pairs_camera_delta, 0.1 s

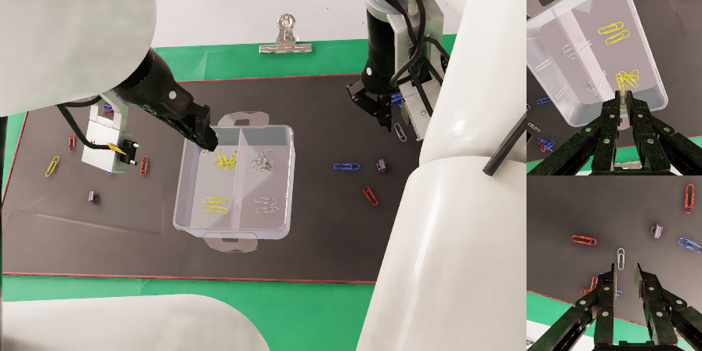R 170 -72 926, 16 42 89, -93 36 0, 19. L -70 -43 921, 39 41 82, -80 -28 52, 7. Camera 865, -17 -42 -89

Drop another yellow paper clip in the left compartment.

R: position x=+4 y=+2 z=+3 rotation rx=-0.1 ry=-0.2 rz=-0.5 grip=+1 | L: position x=+5 y=+1 z=+3 rotation rx=+0.0 ry=+0.2 rz=-0.4 grip=-7
